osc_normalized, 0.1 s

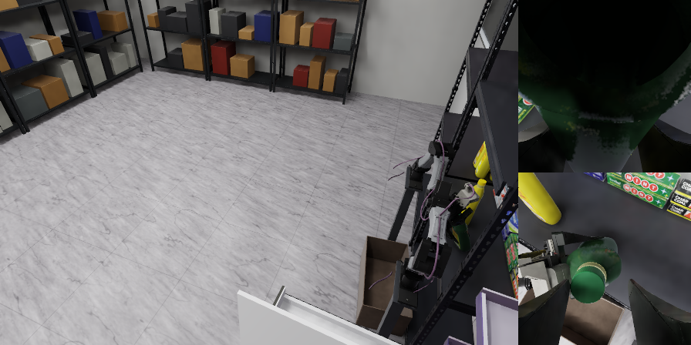R 127 -165 249, 76 51 -40, 52 -85 -9, 56. L 201 -103 84, 69 -72 -9, -67 -58 -47, 56. Camera -277 -1420 1267, -31 73 -61, 92 39 0

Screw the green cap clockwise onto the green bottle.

[-0.002, 0.001, 0.002, 0.000, 0.000, 0.000, -0.29, 0.000, 0.000, 0.000, 0.000, 0.000, 0.000, 0.64]
